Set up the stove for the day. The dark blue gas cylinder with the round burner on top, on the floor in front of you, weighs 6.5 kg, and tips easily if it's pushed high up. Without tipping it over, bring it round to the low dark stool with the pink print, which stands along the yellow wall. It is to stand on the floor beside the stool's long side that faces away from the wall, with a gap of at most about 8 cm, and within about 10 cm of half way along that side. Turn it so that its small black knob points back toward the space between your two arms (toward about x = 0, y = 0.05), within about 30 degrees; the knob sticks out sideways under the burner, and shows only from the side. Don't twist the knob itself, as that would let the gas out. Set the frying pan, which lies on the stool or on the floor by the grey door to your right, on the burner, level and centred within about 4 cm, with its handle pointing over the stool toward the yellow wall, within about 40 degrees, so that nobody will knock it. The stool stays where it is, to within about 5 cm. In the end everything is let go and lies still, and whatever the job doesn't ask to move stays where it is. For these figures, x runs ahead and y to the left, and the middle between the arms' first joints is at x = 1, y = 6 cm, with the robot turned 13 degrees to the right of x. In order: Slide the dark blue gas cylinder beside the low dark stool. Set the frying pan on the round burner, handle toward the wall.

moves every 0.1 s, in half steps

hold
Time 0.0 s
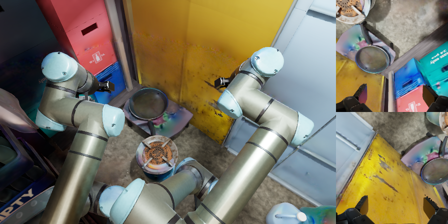C556 R564659388500586551400503494088 L432661382498587549400501495088

R496504499500496498500
R492508498499490496500
R486514497497484493500
R482518496496480491500
R479526495496476489500
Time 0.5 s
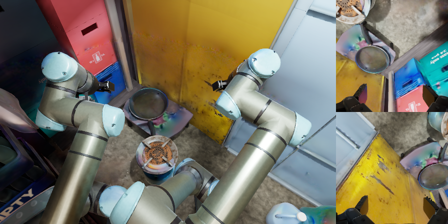C556 R561662387499587549402508484088 L432661382498587549400501495088

R477528493497470487500
R473532492497466485500
R470536489495462485500
R464540488496458483500
R462542485494452480500
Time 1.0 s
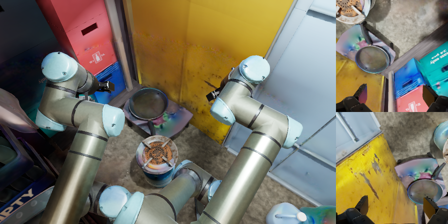C556 R555670385495589546412518456088 L432661382498587549400501495088

R460544485497448479500
R459548483495446478500
R458550478497444479500
R456554476495440478500
R455554474497436477500
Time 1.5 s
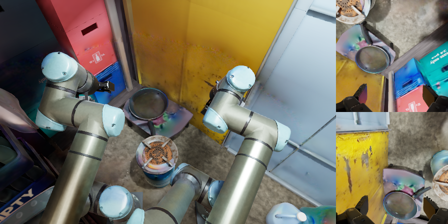C556 R545681380492591540444529422088 L432661382498587549400501495088

R453556473497434477500
R454558469497434477500
R454560467497432477500
R455562463497428477500
R455562461497426477500
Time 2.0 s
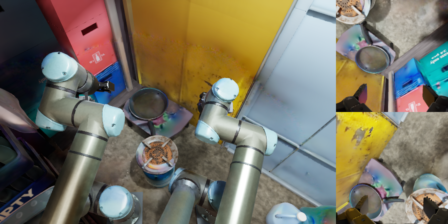C556 R534694373489594532499532405088 L432661382498587549400501495088

R458562460497426477500
R458560458498426479500
R461562456498426479500
R461562454500424482500
R463562453500424482500
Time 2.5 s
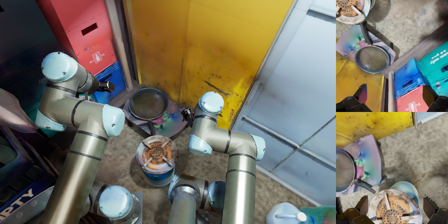C556 R525709363488596524558526423088 L432661382498587549400501495088

R466560451500424482500
R468560450498426481500
R470558450500426484500
R474556451499428485500
R476554452499428485500
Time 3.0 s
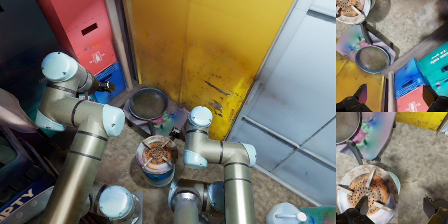C556 R518722352489598517594516469088 L432661382498587549400501495088

R478554450499430485500
R480552451499432487500
R484550453498436489500
R487546456498440489500
R489544457500442490500
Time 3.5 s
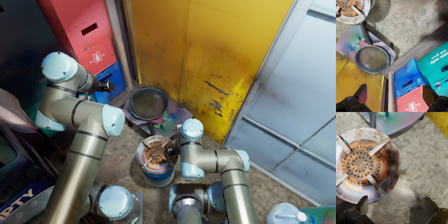C556 R514733341492599511598506520088 L432661382498587549400501495088

R491540459500444492500
R492538461499448494500
R494534464497454493500
R495532466499458494500
R496528470499462494500
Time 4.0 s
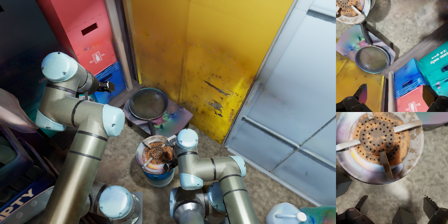C556 R512741333494600507583501555088 L432661382498587549400501495088

R497524475499466496500
R498520479499472496500
R500516484498478498500
R501512488498484498500
R499508494500490500500
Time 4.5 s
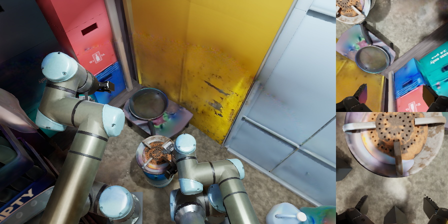C556 R512745329495600505571500570088 L432661382498587549400501495088

R499504496
hold
hold
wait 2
R497512503500502500492
R497522505500502500492
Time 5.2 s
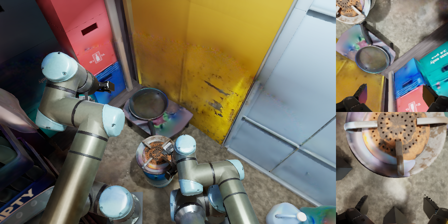C556 R512746329495600506571500571084 L432661382498587549400501495088

R494532507498502500492
R494532507
R494534507
R496532507
R496532507
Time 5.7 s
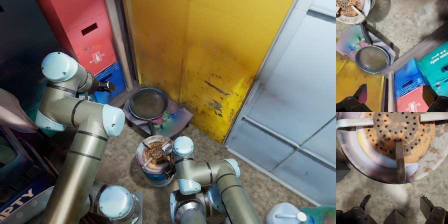C556 R510753331495600505571500570079 L432661382498587549400501495088

R497524505
R497526503
R497528503
R497534503
R497534503
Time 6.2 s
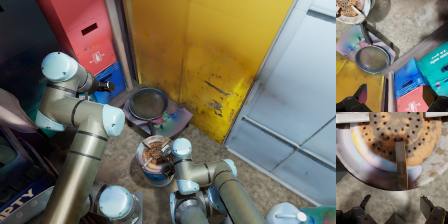C556 R510760332495600505571500570079 L432661382498587549400501495088

R498534502
R498524500
R492516508
R484510517
R486508515
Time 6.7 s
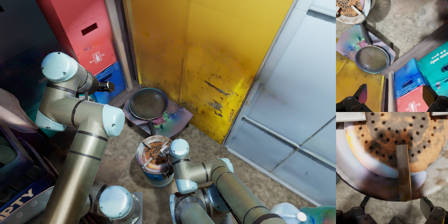C556 R507765334495600505571500570079 L432661382498587549400501495088

R489502512
R492498510
R489494514498500498500
R486490515499500496500
R500500500500500500500
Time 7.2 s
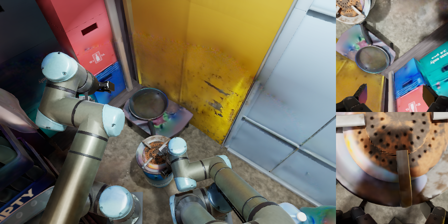C556 R506764335497600504571500570080 L432661382498587549400501495088

R500500500
R516512483
R508508493
R505504495
hold
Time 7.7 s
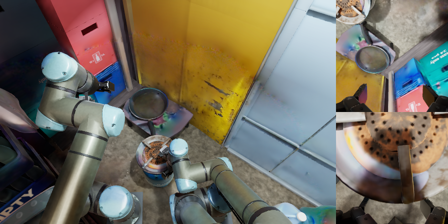C556 R508765334496600504571500570080 L432661382498587549400501495088

hold
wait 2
R501498504
R500498508502500500500
R498496510
R496496507
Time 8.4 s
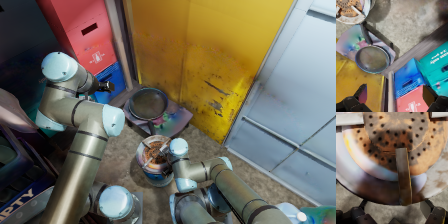C556 R507765335495600505571500570080 L432661382498587549400501495088

R495496505
R495496505
R492494507498500498500
R492492510
R485488513497500495500
